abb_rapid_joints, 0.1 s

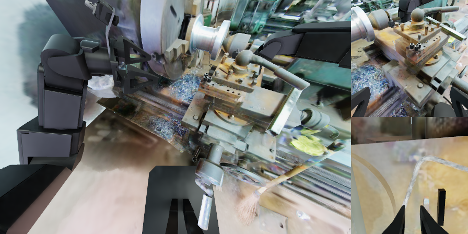R joints -88 44 109 -64 -87 38 58, 639 -292 1013, 4 18 -98, 86 -51 -6, 18. L joints 30 -32 -12 118 79 -27 -71, 481 101 1198, 29 -89 -35, -95 -31 -1, 100. Torso joints 16. Base. Camera 220 26 1376, 50 2 -87, 1 -100 -1
T_ROB_R: MoveAbsJ [-87.6,43.5,109.3,-63.8,-86.5,38.5,57.7], vmax, fine, tool0;
T_ROB_R: g_MoveTo 17.7;
T_ROB_L: MoveAbsJ [30.0,-32.4,-12.0,118.0,78.5,-26.7,-70.7], vmax, fine, tool0;
T_ROB_L: g_MoveTo 99.5;
Set_torso [15.7];
Set_base [0.0,0.0,0.0];

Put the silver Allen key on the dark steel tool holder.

T_ROB_R: MoveAbsJ [-87.3,43.3,107.0,-63.8,-86.5,38.1,59.0], vmax, fine, tool0;
T_ROB_R: g_MoveTo 19.0;
